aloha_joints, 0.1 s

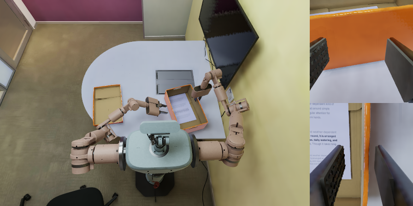R joints -33 64 55 -68 45 109 5, 522 -376 156, 0 0 -100, 25 -97 0, 29. L joints -117 -95 146 -82 -51 53 37, 435 -94 144, 4 -83 -56, -100 -5 0, 56. Camera -176 35 1413, 47 -3 -88, -3 -100 1
[-2.038, -1.658, 2.549, -1.431, -0.887, 0.922, 0.654, 0.69, -0.582, 1.113, 0.960, -1.193, 0.793, 1.907, 0.088, 0.35]

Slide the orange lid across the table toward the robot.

[-2.045, -1.643, 2.550, -1.474, -0.876, 0.951, 0.614, 1.00, -0.566, 1.110, 0.964, -1.206, 0.798, 1.929, 0.099, 0.36]
